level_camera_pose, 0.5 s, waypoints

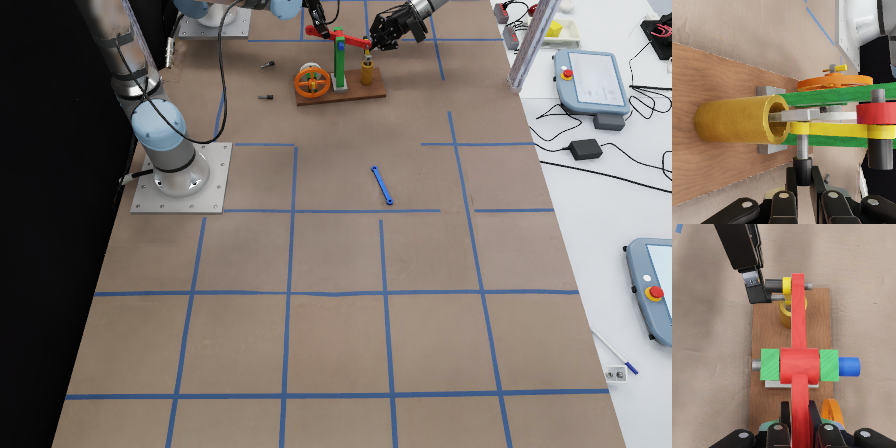R -31 808 1129, 32 94 7, 14 2 -99, 16. L 97 907 1192, -81 49 -33, -50 -86 -5, 13. Camera 1018, 0 86 51, 100 0 0
R492702532532594507514502401016 L524727548419549467450414495013

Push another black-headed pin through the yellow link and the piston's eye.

L524726548418549469451413493000
